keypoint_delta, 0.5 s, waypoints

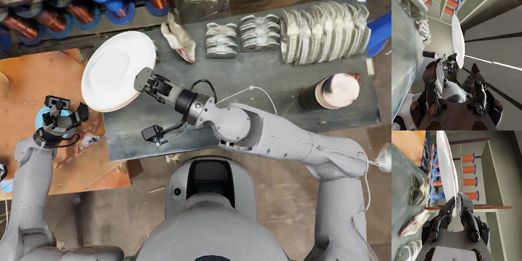R -172 463 129, -89 2 46, 1 -100 6, 4. L -414 571 79, 76 -29 59, -44 -89 13, 60. Camera 836, -8 100 1, 100 8 0

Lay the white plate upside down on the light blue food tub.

R500501501500493503500502501 L542506509469461483491439501
